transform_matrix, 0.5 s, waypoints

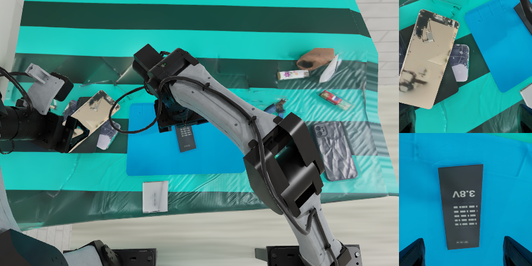R 323 61 63, -1 -2 -100, 20 -98 2, 63. L 284 293 168, 28 -34 -90, -44 -88 19, 83. Camera 53 27 814, 31 -1 -95, -2 -100 0
right matrix: 0.979 0.201 -0.008 0.323 0.201 -0.979 -0.022 0.061 -0.013 0.020 -1.000 0.063; gripper: 0.063
left matrix: 0.853 -0.439 0.283 0.284 -0.341 -0.878 -0.336 0.293 0.396 0.190 -0.898 0.168; gripper: 0.083

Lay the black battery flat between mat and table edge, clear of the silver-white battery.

right matrix: 0.980 0.201 -0.001 0.324 0.201 -0.980 0.006 0.062 0.001 -0.006 -1.000 0.016; gripper: 0.064
left matrix: 0.847 -0.363 0.389 0.286 -0.201 -0.895 -0.398 0.294 0.493 0.259 -0.831 0.169
